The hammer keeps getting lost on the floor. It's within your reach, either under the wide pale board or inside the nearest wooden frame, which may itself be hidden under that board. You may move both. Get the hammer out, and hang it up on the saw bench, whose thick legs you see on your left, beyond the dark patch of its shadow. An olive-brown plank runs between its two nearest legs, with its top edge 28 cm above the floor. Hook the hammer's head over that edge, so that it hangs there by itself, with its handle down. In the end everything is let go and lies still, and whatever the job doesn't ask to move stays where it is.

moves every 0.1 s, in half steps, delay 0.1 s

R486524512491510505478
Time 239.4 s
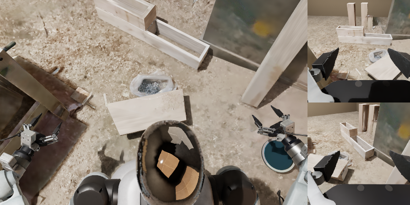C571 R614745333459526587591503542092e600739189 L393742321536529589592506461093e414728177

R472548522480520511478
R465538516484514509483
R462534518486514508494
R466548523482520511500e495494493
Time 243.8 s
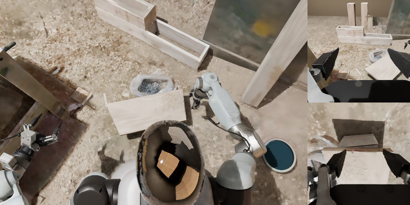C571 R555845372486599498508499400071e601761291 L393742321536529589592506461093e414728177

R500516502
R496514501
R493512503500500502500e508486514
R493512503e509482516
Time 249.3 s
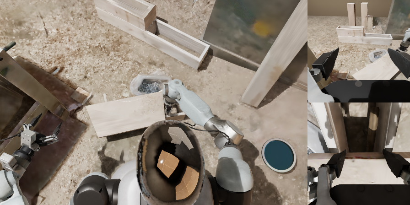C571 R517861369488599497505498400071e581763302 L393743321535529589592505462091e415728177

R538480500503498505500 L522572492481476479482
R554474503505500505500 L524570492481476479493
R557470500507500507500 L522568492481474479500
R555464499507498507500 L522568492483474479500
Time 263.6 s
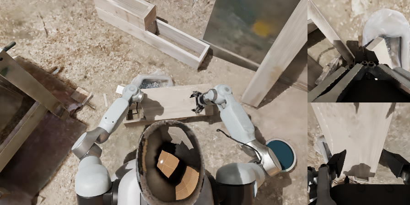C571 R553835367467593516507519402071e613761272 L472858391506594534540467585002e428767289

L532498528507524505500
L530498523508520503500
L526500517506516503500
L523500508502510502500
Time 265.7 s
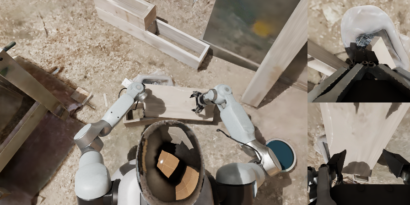C571 R553835367467593516507519402071e613761272 L478857402506591542566465566002e430762298

L530500527509522506500
L528500527507522505500
L528500527507520505500
L526500525507518505500
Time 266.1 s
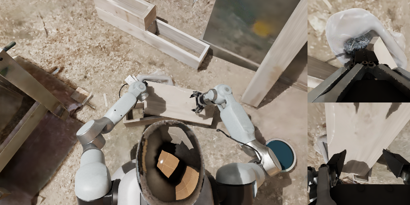C571 R553835367467593516507519402071e613761272 L481857409508588547576465554002e433760301

L526502525507518505500
L526502525507516505500
L526502525505514505500
L527502523503514505500
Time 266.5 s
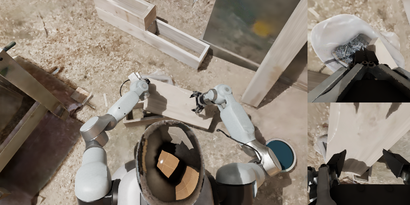C571 R553835367467593516507519402071e613761272 L484857415509586551583465543002e437758305

L527502523504514503500
L524504524506514503500
L522504524505514505500
L505500507501510506500
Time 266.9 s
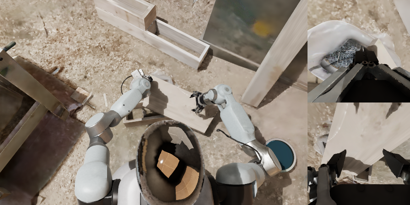C571 R553835367467593516507519402071e613761272 L489857421511584554588466534002e441756308

L489498492497506504500
L482496489497504504500
L487498492e481492505
L495498491e485492506
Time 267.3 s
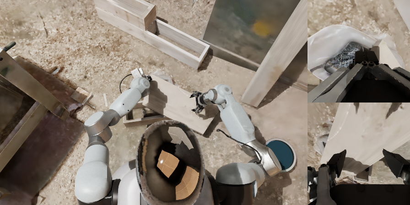C571 R553835367467593516507519402071e613761272 L487856420511584553590469531002e440755309

L492494497
L488494498500502502500
L489496496
L491496494499502504500
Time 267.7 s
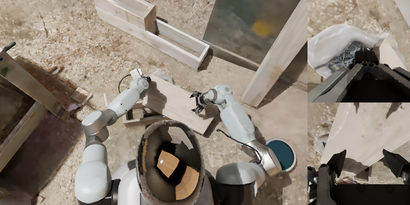C571 R553835367467593516507519402071e613761272 L485856419511585552591470530002e437754309

L491496494
L499498496
hold
hold
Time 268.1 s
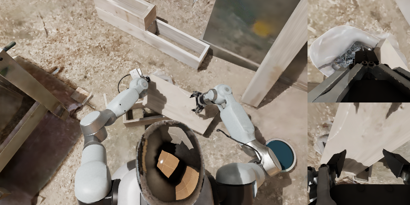C571 R553835367467593516507519402071e613761272 L484855419510585552591471529002e435754309

hold
L489496470495504505540
L477490443494508511540
L488490453496508510540
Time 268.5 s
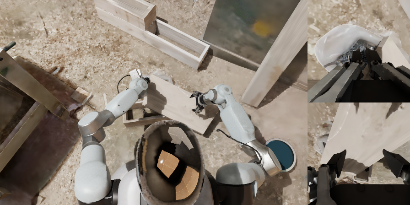C571 R553835367467593516507519402071e613761272 L481854415507586550592475529020e433754308

L504490450497510508525
L503490438494510511513
L495496448494508509506
L507496448495510507500
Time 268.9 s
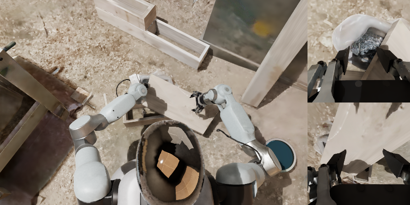C571 R553835367467593516507519402071e613761272 L479853404503588547596484524053e424754304

L503494438494510511500
L503498444496508510500
L516498444497508508500e490516476
L513498437494508509500e490518474
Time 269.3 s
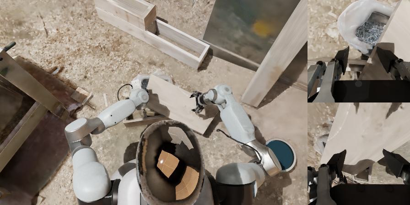C571 R553835367467593516507519402071e613761272 L479852394499590544598491519054e420754301

L514502442495508507500
L516500444496508510500
L515504434494508511500
L521506437494508509500
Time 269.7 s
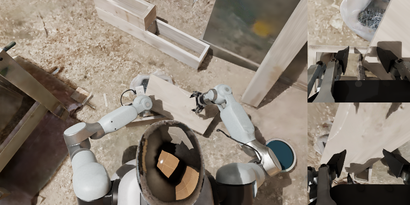C571 R553835367467593516507519402071e613761272 L480852382494591541599500515054e418757297

L519506436494510509500
L520508432494510509500
L520508432492508509500e506522475
L514508456495504505500e507518481
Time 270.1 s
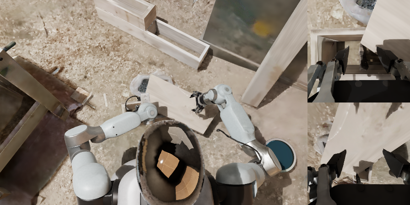C571 R553835367467593516507519402071e613761272 L483852371490591539599507509054e419758295

L513510460495504503500
L507502473497504504500
L509502471497504504500
L508502475497504504500
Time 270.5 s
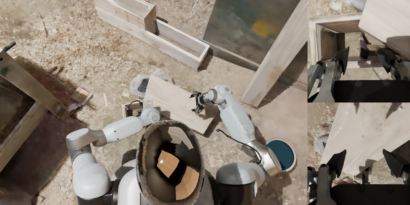C571 R553835367467593516507519402071e613761272 L485854364488592537599511506054e419761293

L510502479
L509502483500502502500
L505500485499502504500
L506500487
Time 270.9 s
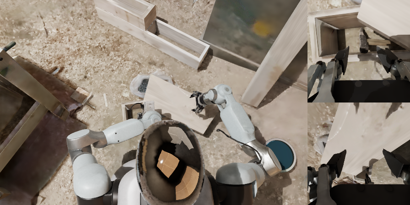C571 R553835367467593516507519402071e613761272 L486854360486592536599513504054e420761292

L506500487
L506502487498502502500
L504502490
L505500497
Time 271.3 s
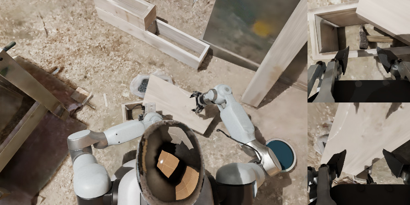C571 R553835367467593516507519402071e613761272 L486854358485592536599515503054e420762292

hold
hold
hold
L502506500498500500483
L500510502498498500483
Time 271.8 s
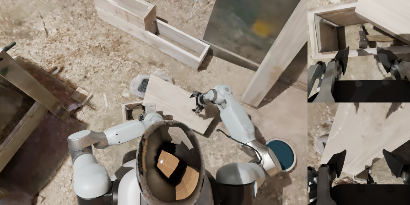C571 R553835367467593516507519402071e613761272 L487854357485592535599515503053e421762292

L499512506498498500487
L499508506498498500495
L499508504
L501508506498498500500
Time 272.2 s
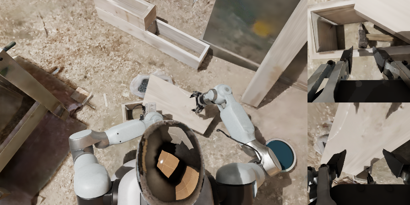C571 R553835367467593516507519402071e613761272 L487856358485593533599515503038e422762292

L501512506
L499508506
L497508506500496500500
L499510506
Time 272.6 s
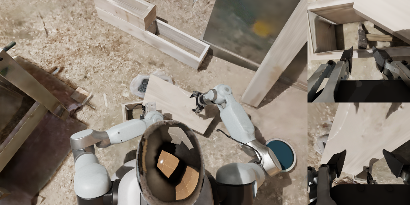C571 R553835367467593516507519402071e613761272 L487858358485593532599515504038e423762293

L501512504498496500500e506494513
L500510502e504492513
L499508506
L499512504498498500500
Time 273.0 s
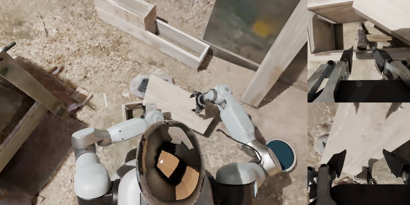C571 R553835367467593516507519402071e613761272 L487860359484594531599515506038e424762294

L499512506
L497512504
L495512503
L498510502
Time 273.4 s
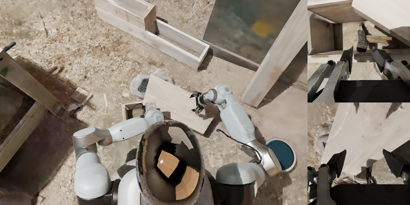C571 R553835367467593516507519402071e613761272 L487862360484594530599515507038e425762295

L498512502
L498514502
L498512500
L498512500
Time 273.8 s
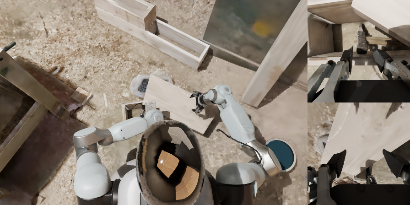C571 R553835367467593516507519402071e613761272 L486864361484594531599515507038e426762295

L500500500
L500500500
hold
hold
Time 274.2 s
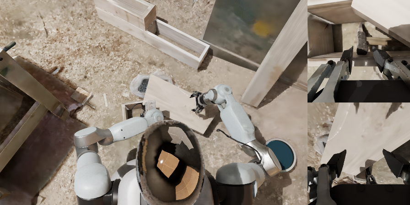C571 R553835367467593516507519402071e613761272 L486864361484594530599515507038e427762295

hold
L500504500488498498500
L498508502478496498500
L497512504478496498500
L493512503484496499500
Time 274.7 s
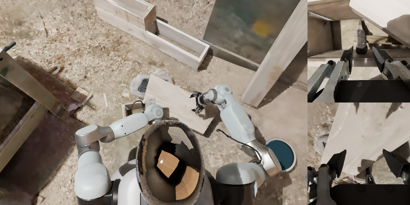C571 R553835367467593516507519402071e613761272 L487865361485597521599514506037e428761297

L491512503490498498500
L493512503
L496506501e502488514
L498506502498498502500e503486519
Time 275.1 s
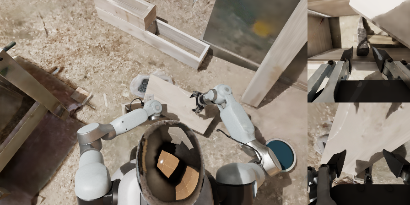C571 R553835367467593516507519402071e613761272 L486868361486598514599514506037e430761299

L498510502496500501500
L498508502
L496502501
hold
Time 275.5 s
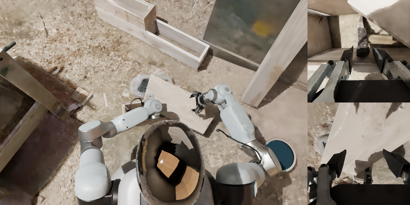C571 R553835367467593516507519402071e613761272 L485869361485598512599514506037e431759301

hold
L500500502500500500463
L500500502500500500463
L500500502502500500472
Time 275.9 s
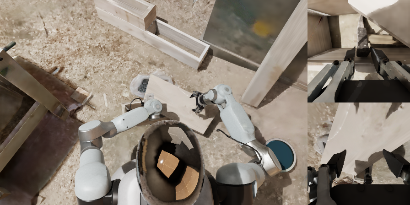C571 R553835367467593516507519402071e613761272 L485869361485598512599514506026e431759301

L500500500502500500477
L500500500500500500477
L500500500500500500477
hold
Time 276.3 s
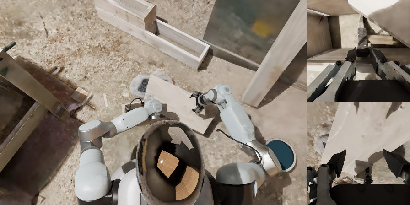C571 R553835367467593516507519402071e613761272 L485869361485598513599514506024e431759301

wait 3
L498494502496498499490
L497490504492496501490
L493486505491496503490
L491484507493498503490e504480523
L487482506497498504490e496476524
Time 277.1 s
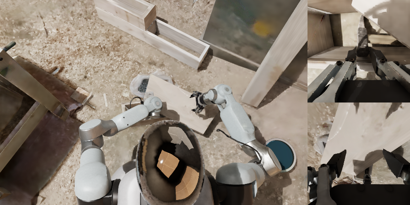C571 R553835367467593516507519402071e613761272 L485868361484598507599515508024e432758303

L485480508499498506490
L486482502499498506490
L489482504499498504490
L495488505e497484516
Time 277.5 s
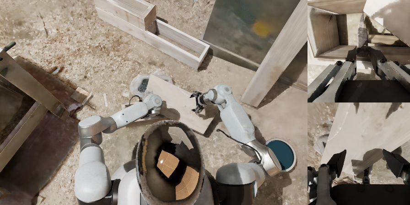C571 R553835367467593516507519402071e613761272 L482865361481598505598519509024e431755306

L499492508e498486514
L499494508
L499496504
L499496504
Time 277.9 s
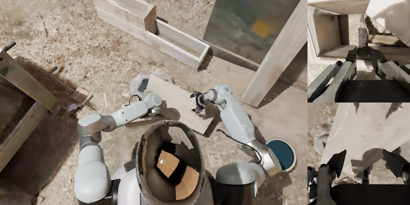C571 R553835367467593516507519402071e613761272 L481864361480598505598519509024e431754307

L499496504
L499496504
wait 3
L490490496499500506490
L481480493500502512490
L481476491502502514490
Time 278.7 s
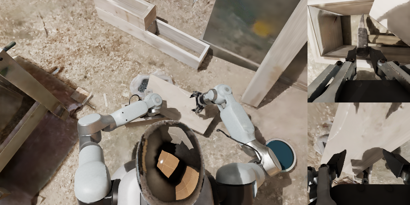C571 R553835367467593516507519402071e613761272 L480862361477597505597522509022e431753308

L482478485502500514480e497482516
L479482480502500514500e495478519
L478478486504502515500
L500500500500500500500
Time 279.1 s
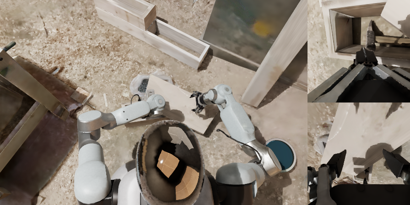C571 R553835367467593516507519402071e613761272 L476857360467594507594532510000e431750310

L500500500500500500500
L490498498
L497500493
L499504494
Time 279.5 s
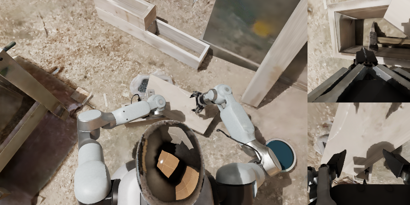C571 R553835367467593516507519402071e613761272 L475855360466594508594533510000e430750311

L499504494
L503508492498500498537
L508510491499500496537
L510512490497500493532
L508510491497500493514e496482513
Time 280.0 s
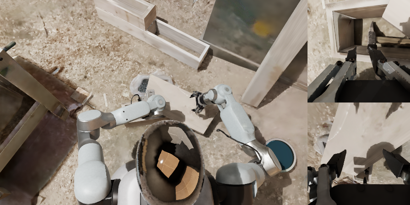C571 R553835367467593516507519402071e613761272 L476856360467594508594532510029e430749311

L506510491497502493500e495478517
L504506499
L507510493499500494500
L508508491
